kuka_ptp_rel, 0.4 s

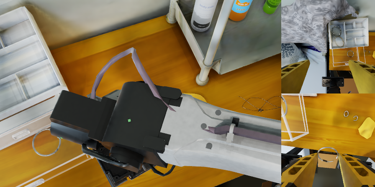R joints 49 86 68 -70 2 42, 178 -34 128, 5 2 -100, 12 -99 -1, 47. L joints 12 78 99 -83 7 10, 282 268 310, 47 -2 -88, -1 -100 2, 94. Camera 68 1 743, 32 -14 -94, -39 -92 0

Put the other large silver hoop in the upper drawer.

R: PTP_REL {A1 4.57, A2 8.83, A3 16.06, A4 -3.67, A5 4.80, A6 4.65}
R: GRIP(41.8)
L: GRIP(94.0)
